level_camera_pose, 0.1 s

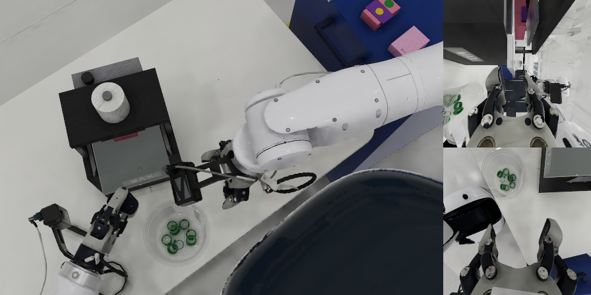R -1 847 210, -32 94 -8, -26 -1 97, 88. L -183 868 192, 41 -1 91, 0 -100 -1, 34. Camera 1052, 0 95 31, 100 0 0
R500712303468594492474499597088 L454717298541499591500400499034

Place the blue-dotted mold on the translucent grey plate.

R500712303468594492474499597089 L450716289540500591500400500034
